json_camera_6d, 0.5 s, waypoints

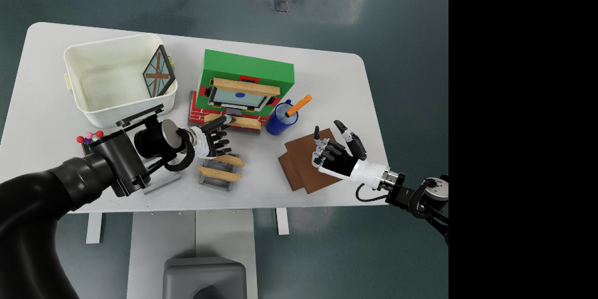R 243 -56 634, -21 -98 7, -53 17 83, 46, tips -66 115 177, -73 180 192, -67 123 143, -86 121 132, -107 126 124. L 21 -72 687, 73 -59 34, -20 28 94, 18, tips 31 116 190, 33 172 200, 40 128 150, 61 130 141, 82 136 135. Camera 748, 20 -31 -93
{"right": {"position": [0.243, -0.056, 0.634], "rotation": [0.823, -0.136, 0.552, -0.529, 0.173, 0.831], "gripper": 0.046, "thumb": [-0.066, 0.115, 0.177], "index": [-0.073, 0.180, 0.192], "middle": [-0.067, 0.123, 0.143], "ring": [-0.086, 0.121, 0.132], "little": [-0.107, 0.126, 0.124]}, "left": {"position": [0.021, -0.072, 0.687], "rotation": [0.652, 0.753, -0.087, -0.202, 0.284, 0.937], "gripper": 0.018, "thumb": [0.031, 0.116, 0.190], "index": [0.033, 0.172, 0.200], "middle": [0.040, 0.128, 0.150], "ring": [0.061, 0.130, 0.141], "little": [0.082, 0.136, 0.135]}}

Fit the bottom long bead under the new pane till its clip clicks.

{"right": {"position": [0.243, -0.056, 0.634], "rotation": [0.823, -0.136, 0.552, -0.528, 0.173, 0.831], "gripper": 0.051, "thumb": [-0.066, 0.116, 0.177], "index": [-0.073, 0.179, 0.192], "middle": [-0.067, 0.123, 0.143], "ring": [-0.086, 0.121, 0.132], "little": [-0.107, 0.126, 0.124]}, "left": {"position": [0.021, -0.078, 0.689], "rotation": [0.651, 0.754, -0.090, -0.201, 0.286, 0.937], "gripper": 0.000, "thumb": [0.031, 0.116, 0.190], "index": [0.033, 0.172, 0.200], "middle": [0.040, 0.128, 0.150], "ring": [0.061, 0.130, 0.141], "little": [0.082, 0.136, 0.135]}}
